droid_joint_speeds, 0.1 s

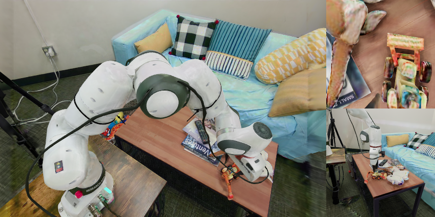R joints -36 42 -11 -106 21 146 11, 421 -460 543, -1 2 -100, -49 -87 -1, 66. Camera -65 -383 1369, 57 37 -73, 56 -83 1

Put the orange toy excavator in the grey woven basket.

[0.00, 0.04, 0.00, 0.02, -0.02, 0.01, 0.01, 0.26]
